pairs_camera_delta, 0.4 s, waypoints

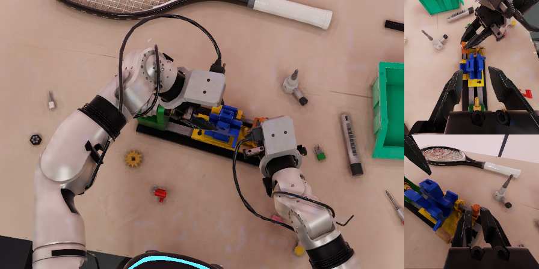R 111 -19 910, -19 -70 69, 97 -23 4, 13. L 24 -34 859, 67 39 63, -29 92 -26, 45. Camera 936, 0 -28 -96

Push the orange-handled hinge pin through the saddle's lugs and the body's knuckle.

R: position x=-4 y=-1 z=+1 rotation rx=+0.0 ry=+0.2 rz=+0.3 grip=-13 | L: position x=+0 y=+0 z=+0 grip=+1
